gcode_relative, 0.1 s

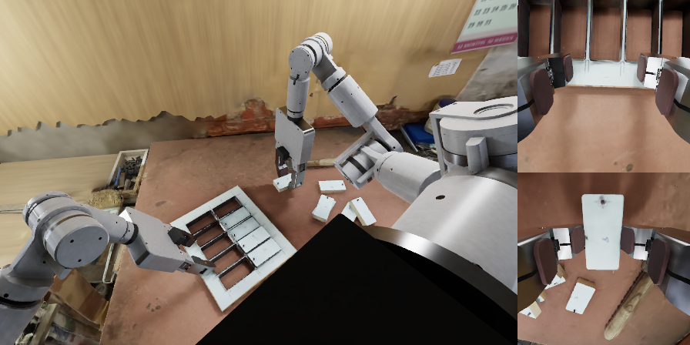R 434 -520 75, -1 0 -100, 96 -28 -1, 51. L 423 -123 39, -2 -42 -91, -100 6 -1, 102. Base. Head -41 47. Camera 47 -38 774, 51 -45 -73, -66 -75 0

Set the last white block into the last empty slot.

T1 G91 G1 X0.9 Y3.5 Z0.0 A-0.1 B0.2 C-0.1 S50.2
